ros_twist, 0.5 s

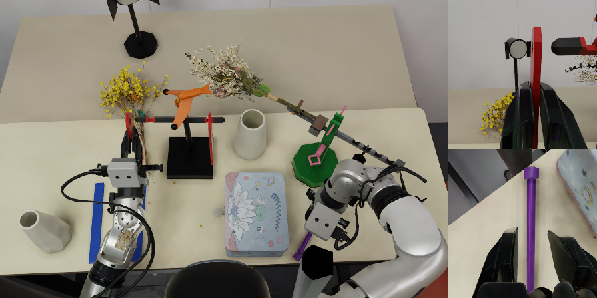R 210 -200 60, -28 19 -94, 58 81 0, 25. L 377 163 206, 96 -1 27, -1 -100 -3, 5. Camera -9 -3 864, 46 -2 -89, -5 -100 -1

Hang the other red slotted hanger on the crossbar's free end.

right_twist: {linear: {x: 0.000, y: 0.000, z: 0.000}, angular: {x: 0.00, y: 0.00, z: 0.00}}
right_gripper: {position: 0.024}
left_twist: {linear: {x: 0.005, y: -0.001, z: 0.002}, angular: {x: -0.03, y: 0.01, z: -0.02}}
left_gripper: {position: 0.000}
